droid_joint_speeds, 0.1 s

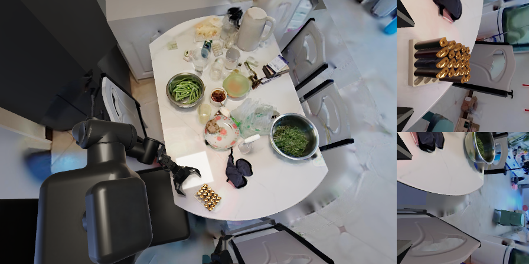R joints 21 -10 -10 -161 -21 80 0, 358 -221 219, 80 15 -58, 17 -99 -2, 107. L joints 39 23 -16 -116 -6 0 -25, 228 45 42, 56 -73 -40, -79 -61 0, 107. Camera 239 8 1068, 6 30 -95, 98 -19 0

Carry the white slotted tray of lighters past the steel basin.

[0.00, 0.00, 0.00, 0.00, 0.00, 0.00, 0.00, 0.00, 0.01, -0.01, 0.01, 0.02, 0.01, -0.03, 0.02, 0.00]
